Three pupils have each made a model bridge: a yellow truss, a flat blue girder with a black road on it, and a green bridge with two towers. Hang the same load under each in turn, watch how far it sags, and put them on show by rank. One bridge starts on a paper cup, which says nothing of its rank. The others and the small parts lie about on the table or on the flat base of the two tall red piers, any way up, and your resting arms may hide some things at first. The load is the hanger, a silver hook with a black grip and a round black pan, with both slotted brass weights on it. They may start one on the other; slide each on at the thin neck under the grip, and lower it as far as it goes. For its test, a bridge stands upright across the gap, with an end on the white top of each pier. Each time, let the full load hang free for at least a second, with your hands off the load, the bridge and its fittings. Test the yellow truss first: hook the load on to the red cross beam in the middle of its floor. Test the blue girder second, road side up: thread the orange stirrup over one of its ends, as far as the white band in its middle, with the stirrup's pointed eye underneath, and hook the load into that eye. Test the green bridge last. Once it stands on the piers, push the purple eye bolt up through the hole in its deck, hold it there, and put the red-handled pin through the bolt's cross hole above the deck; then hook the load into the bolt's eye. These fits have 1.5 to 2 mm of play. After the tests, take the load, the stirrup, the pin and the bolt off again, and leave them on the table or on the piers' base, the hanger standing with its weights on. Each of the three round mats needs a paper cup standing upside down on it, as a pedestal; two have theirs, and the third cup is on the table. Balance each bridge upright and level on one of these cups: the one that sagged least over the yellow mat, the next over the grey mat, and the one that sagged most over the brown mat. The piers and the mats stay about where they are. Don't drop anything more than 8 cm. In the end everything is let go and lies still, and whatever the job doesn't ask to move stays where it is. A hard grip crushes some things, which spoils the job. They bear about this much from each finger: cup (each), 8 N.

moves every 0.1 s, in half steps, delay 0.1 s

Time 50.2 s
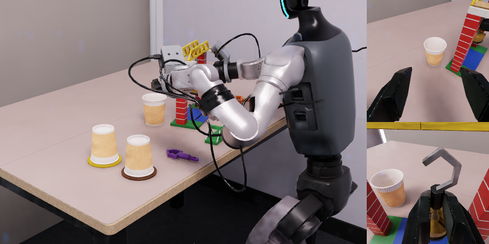C521 R511609624404519522523501597013e593618602 L493598566472534590596500530058e536602503

hold
R504496499498502500490
R508494499498504498490
R510492497
R510494501498506498490
R508484501
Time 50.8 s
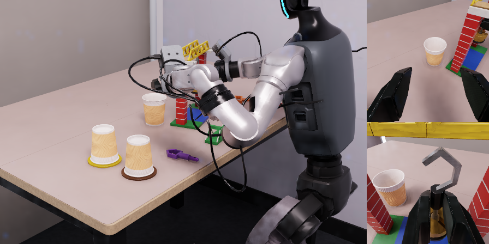C521 R512608623405519523524501597013e592618602 L493598566472534590596500530058e536602503

R504478503
R504474503
R502476500
R502478500
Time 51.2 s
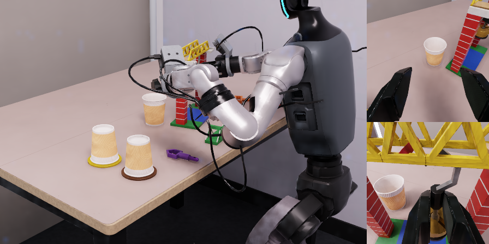C521 R513604623405519525526501597013e590617602 L493598566472534590596500530058e536602503

R502478502
R501488494
R498498486
R495504477
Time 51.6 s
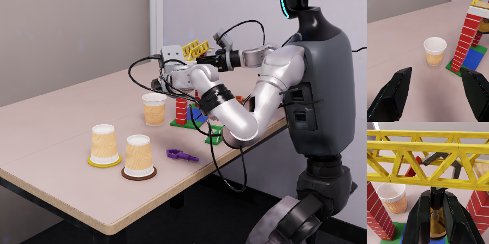C521 R513600623405519526526501596013e587616603 L493598566472534590596500530058e536602503

R493504475
R495504475
R497504481
R498504488
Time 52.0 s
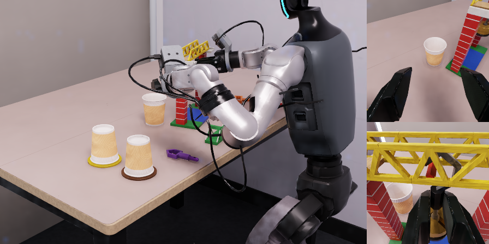C521 R512599619405519525526502597013e586616601 L493598566472534590596500530058e536602503

R499514494
R500518498
R500518500
R500518500
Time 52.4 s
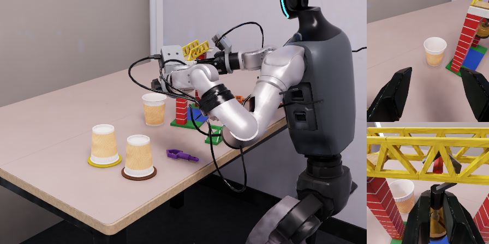C521 R512601618405519525526502597013e586617600 L493598566472534590596500530058e536602503

R500520500
R500518500
R498512500
R500510500
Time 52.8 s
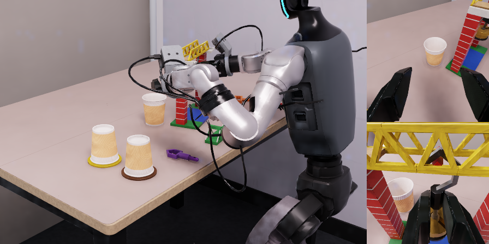C521 R511602618405518525526502597013e588617599 L493598566472534590596500530058e536602503

R502510500
R502510500
R502510500
R502510500
R502508500
R500506500
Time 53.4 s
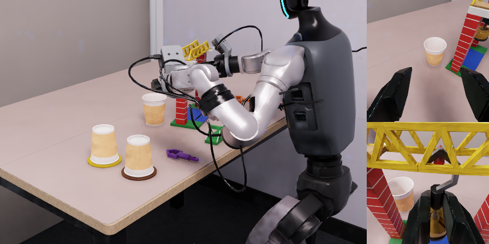C521 R512603618405519525526502597013e588617599 L493598566472534590596500530058e536602503

hold
hold
hold
hold
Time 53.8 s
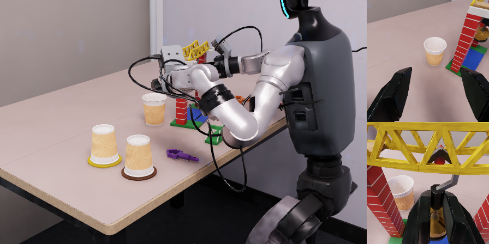C521 R512603618405519525526502597013e588617599 L493598566472534590596500530058e536602503

R500500500500500500528
R500500500500500500528
R500500500500500500522
R500498500500500500505
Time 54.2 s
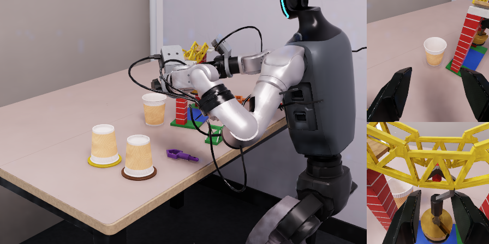C521 R512603618405520525526502597036e588617599 L493598566472534590596500530058e536602503

hold
hold
hold
R513492496
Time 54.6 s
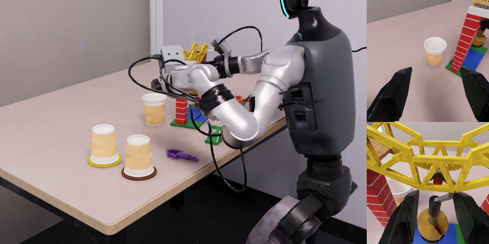C521 R512603618405520525526502597039e588617599 L493598566472534590596500530058e536602503

R525484493
R532480490
R531486492
R525492493
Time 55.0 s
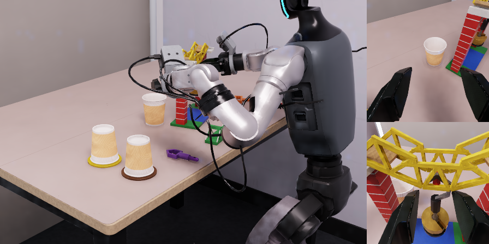C521 R515600617405519525526501597039e588617599 L493598566472534590596500530058e536602503

R521494495
R512498498
R517496496
R521494495
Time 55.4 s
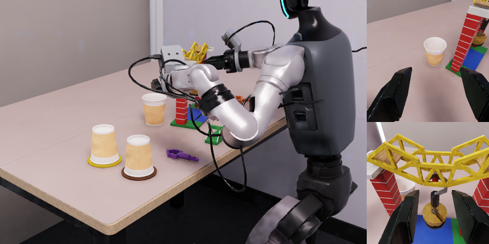C521 R518598616405519525526501597039e588618599 L493598566472534590596500530058e536602503

R517494494
R509498495
hold
hold
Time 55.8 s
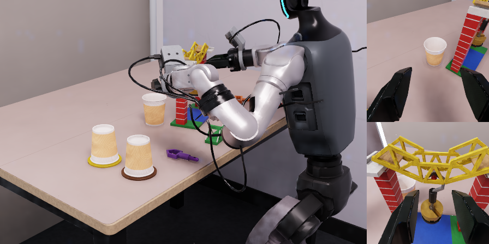C521 R521597615405519526526501596039e588618598 L493598566472534590596500530058e536602503

hold
hold
hold
hold
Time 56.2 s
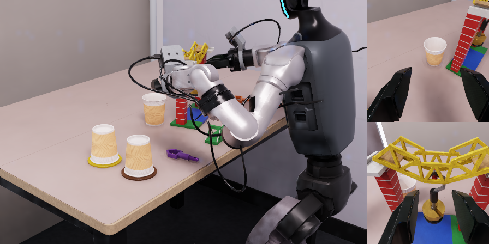C521 R521597615405519525526501597039e588618598 L493598566472534590596500530058e536602503

hold
hold
hold
hold
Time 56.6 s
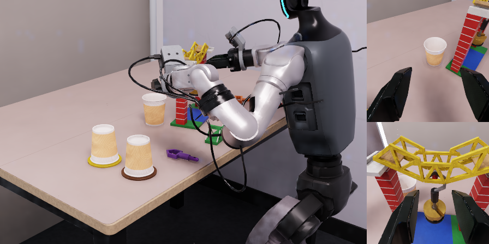C521 R521597615405519525526501597039e588618598 L493598566472534590596500530058e536602503

hold
hold
hold
hold
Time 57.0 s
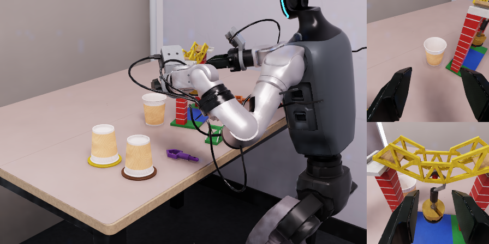C521 R521597615405519525526502597039e588618598 L493598566472534590596500530058e536602503

hold
hold
hold
hold
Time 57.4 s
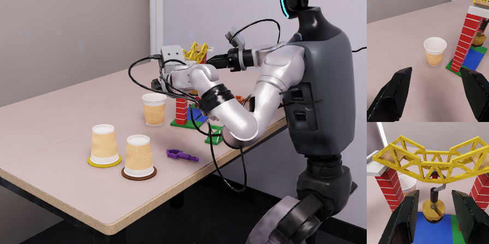C521 R521597615405519525526502597039e588618598 L493598566472534590596500530058e536602503

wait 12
R489516505
R479530507502500502500
R471536508
R471530508503500506500
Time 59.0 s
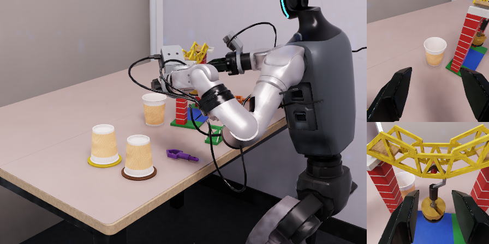C521 R519601616405520525526502596039e591618598 L493598566472534590596500530058e536602503

R477520505503500505500
R479514505
R481510505
R481508505
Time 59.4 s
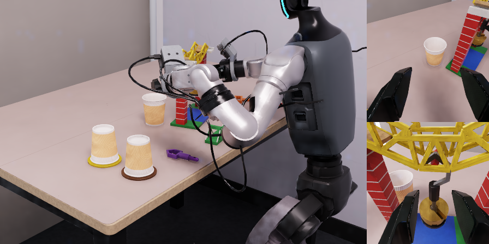C521 R515606617405519526527502596039e593619598 L493598566472534590596500530058e536602503

R485502504
R487502504
R486500502
R483500504
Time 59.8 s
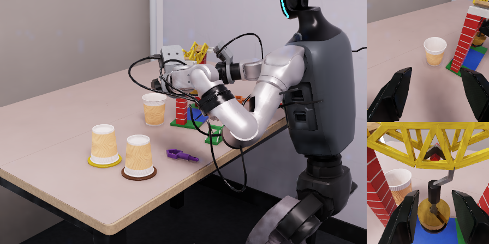C521 R513608618405519526527502596039e593619598 L493598566472534590596500530058e536602503

R486498502
R492498501503500505461
R496494499503500505461
R498492500503500505475
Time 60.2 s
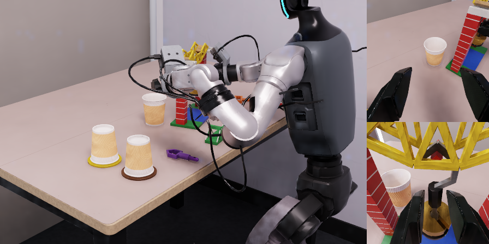C521 R511609618405519526527502596019e592618599 L493598566472534590596500530058e536602503

R500494502502500502488
R500494502502500502488
R500494500502500500488
R500494500
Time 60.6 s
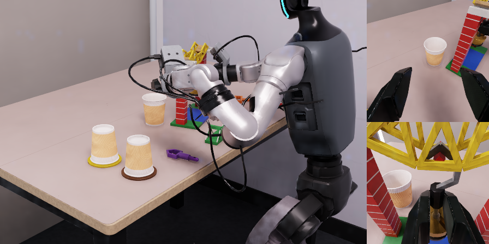C521 R510609618405518526526502596013e592618599 L493598566472534590596500530058e536602503

R500494500
R500494500
R500496500
hold
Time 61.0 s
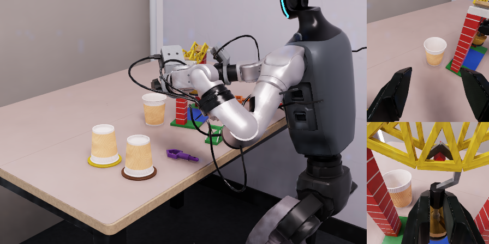C521 R511609618405518526526501596013e592618599 L493598566472534590596500530058e536602503

hold
hold
R500490500
R500482500500496500490
R500478500
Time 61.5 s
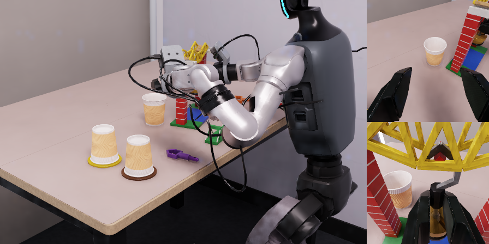C521 R511608618405518525526500597013e591618599 L493598566472534590596500530058e536602503

R502480500498496498490
R502482498498496498490
R500480498498494500490
R500480498498494500490
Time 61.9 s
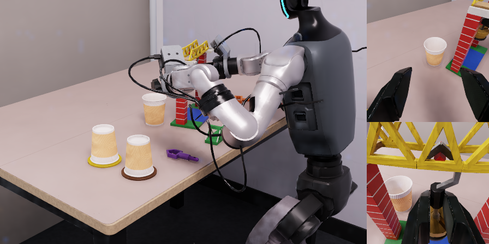C521 R511603618405518524524499597013e589617601 L493598566472534590596500530058e536602503

R500478498
R500484500
R500492498
hold
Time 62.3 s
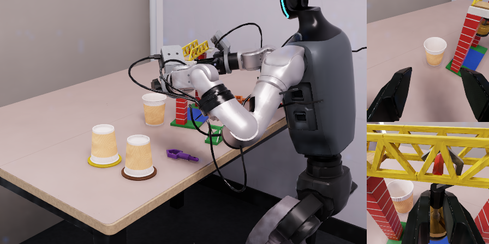C521 R511601619404519522522499597013e587616602 L493598566472534590596500530058e536602503

hold
hold
R498496498
hold
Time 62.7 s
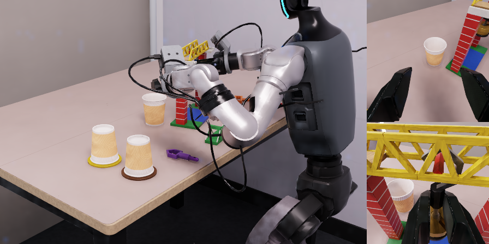C521 R511601618404519522522500598013e587616602 L493598566472534590596500530058e536602503

hold
hold
R493498505498496500490
R486498510496494497490
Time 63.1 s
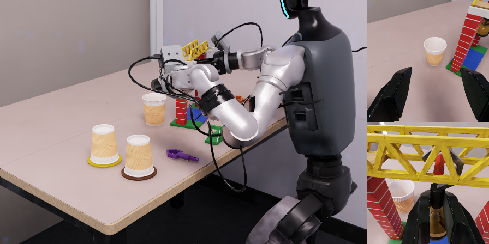C521 R511600618404518521522500598013e586616602 L493598566472534590596500530058e536602503

R491500519498494498490
R502506529
R508506529
R508502527
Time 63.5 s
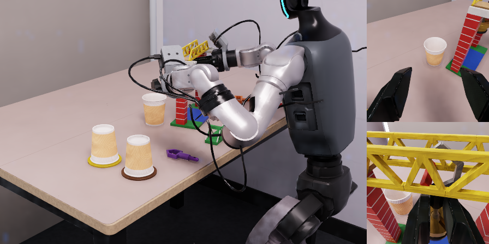C521 R509600621403519518519501598013e586615605 L493598566472534590596500530058e536602503

R505514519
R502522512
R501530504
R502530502
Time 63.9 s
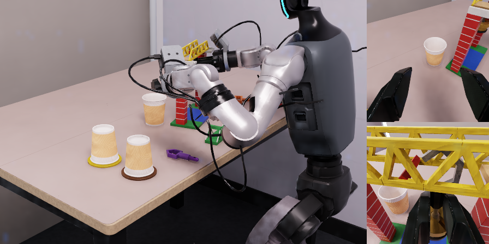C521 R510602624403519518518502598013e588615606 L493598566472534590596500530058e536602503

R502520502
R499518504
R500518502
R501524504
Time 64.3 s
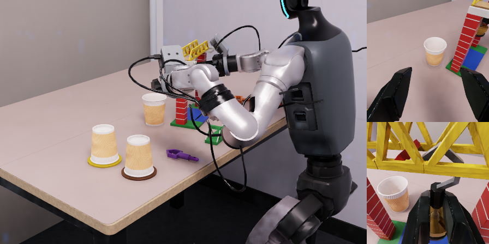C521 R510605624403518517518503598013e590616605 L493598566472534590596500530058e536602503

R501522504
R501522504
R502520502
R502516502
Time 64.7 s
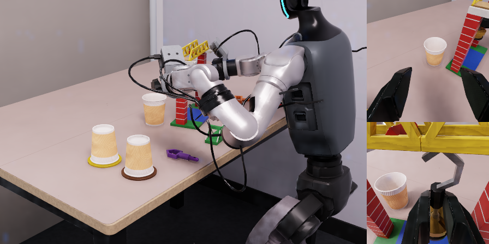C521 R510608624403518517518503598013e591617604 L493598566472534590596500530058e536602503

R502508502
R502506502
R504506503
R504506503
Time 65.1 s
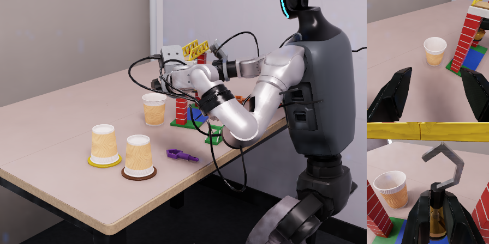C521 R510608624403518517518503598013e592617604 L493598566472534590596500530058e536602503

R504506503
R502504502
hold
hold
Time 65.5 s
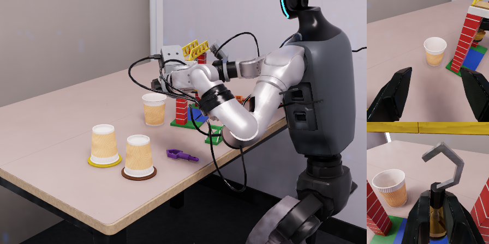C521 R510609624403519518518502598013e593617604 L493598566472534590596500530058e536602503

hold
R523510493503500496490
R546518488505502497490
R572522494509504495490
R580518505513504496490
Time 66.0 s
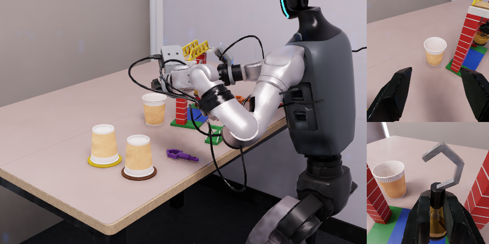C521 R516613623404522519519500598013e598618603 L493598566472534590596500530058e536602503

R586508534514508500490
R587502559512512502490
R583492586507516505490
R579486598503516506490
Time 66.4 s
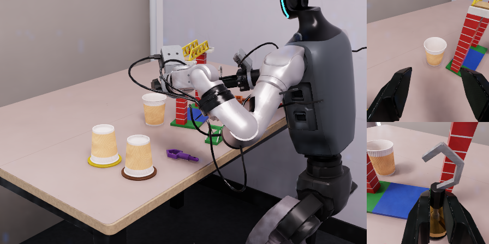C521 R531617629406524525524492597013e612617601 L493598566472534590596500530058e536602503

R574484607499518508490
R577488614497520508490
R573492617495520507490
R572498621493522507490
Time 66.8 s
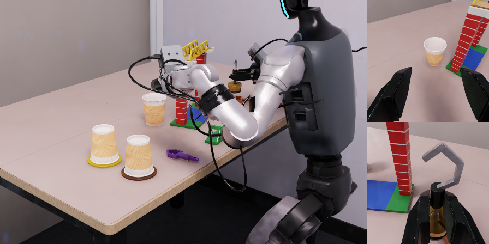C521 R543615646408521533532493594013e619615603 L493598566472534590596500530058e536602503

R565510624491522505490
R559516627491522505490
R548526616492518503490
R542534605492518503490
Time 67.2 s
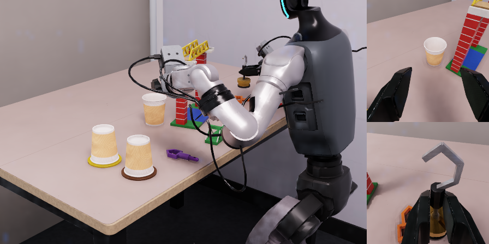C521 R552618666412521542542498591013e618612609 L493598566472534590596500530058e536602503

R530534575496512501490
R525532554498510500490
R518524529500506500490
R514518518
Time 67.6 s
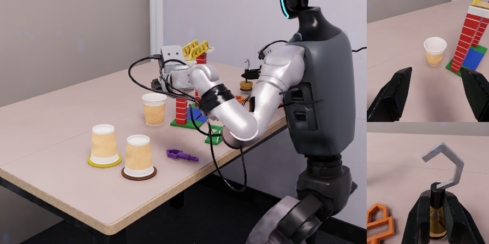C521 R556625677414522546547502588013e613611614 L493598566472534590596500530058e536602503

R509514511
R505514509
R505508507
R507504507
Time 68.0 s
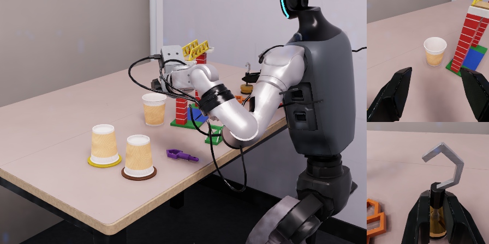C521 R556628678414521546548501588013e612611614 L493598566472534590596500530058e536602503

R507504505498502500522
R507504505498504500522
R507502505498504500517
R507502505
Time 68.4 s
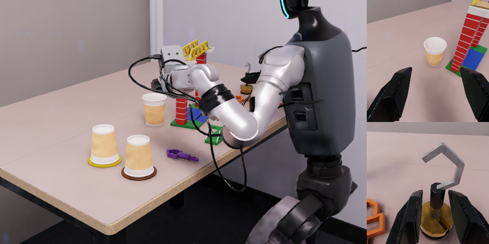C521 R556628678414520546547501588031e612611614 L493598566472534590596500530058e536602503

R507502505
R507502505
R506500503
R504502503
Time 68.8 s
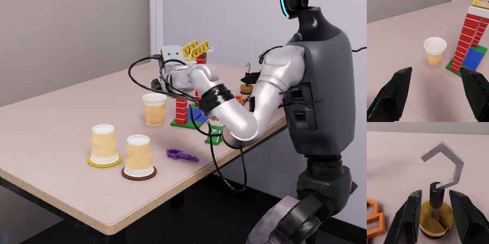C521 R556628678414520547548501588033e612611614 L493598566472534590596500530058e536602503

hold
hold
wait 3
R511490493 L508480515496510499500
R524482487 L516460532492518499500
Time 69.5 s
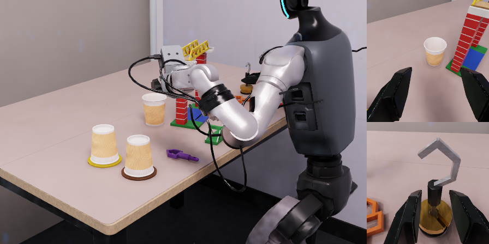C521 R557628678414521547548501588033e612611614 L493598566472534590596500530058e536602503

R533472482 L528444560488530498500
R531466480 L536444576487536494500
R527468482 L540450590481540493500
R523470483 L541462597477540493500
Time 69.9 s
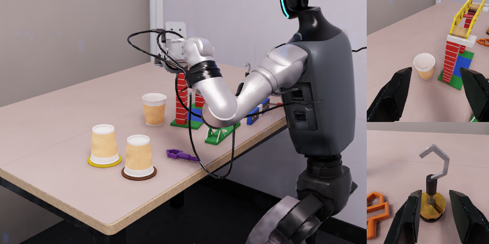C521 R563625676415522547549500587033e618611611 L498585577487537592599506511058e524591510

R513480492 L544478603473536494500
R507490495 L546490605471534494500
R502496498 L545504609468530496500
L539510610468526498500
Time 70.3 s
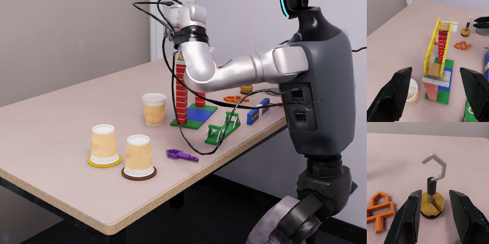C521 R565622674414521547549500587033e620611610 L506576594508546589599507487058e514578524

L532524605472524498500
L521530598478522499500
L508530574486516500500
L502522557492512501500
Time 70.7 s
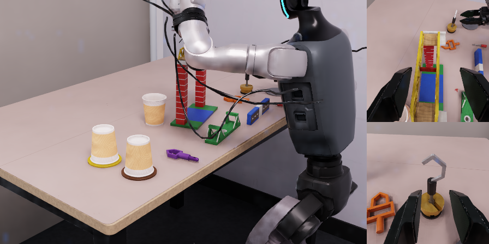C521 R565622674414521547549501587033e621611610 L514579613524558577595501469058e514570544

L498508530496506501500
L498496516
L499488504
L503488505503502505500
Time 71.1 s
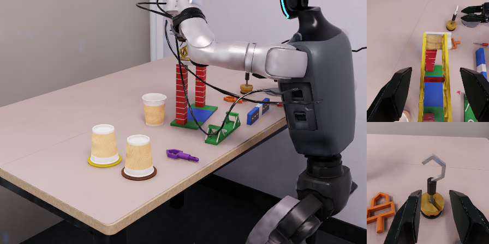C521 R565622674414521547549501587033e621611610 L513583619528562573594498465058e516568550

L505486505503502505500
L505486505503504505500
L503488505
L502494502
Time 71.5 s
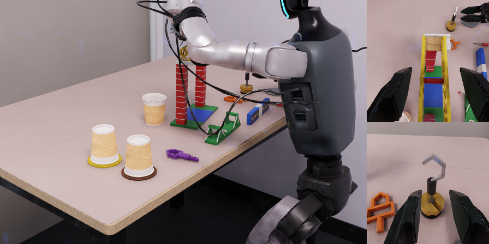C521 R565622674414521547549501587033e621610610 L513582620528562574593500464058e516568551

hold
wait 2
L501514508
L502526512
L502528512
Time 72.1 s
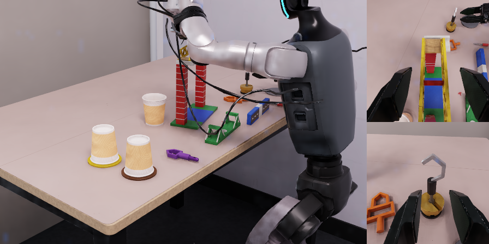C521 R565622674414521547549501587033e621611610 L514582621529561574593500464058e516568551

L501526510
L503520510
L505518511
L503514508
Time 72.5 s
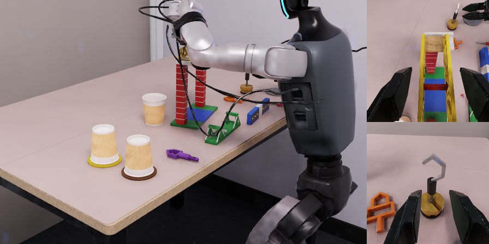C521 R565622674414521547549501587033e621611610 L514587623528562573593500464058e516571552

L503514506
L503514506
L503516506
L503512506
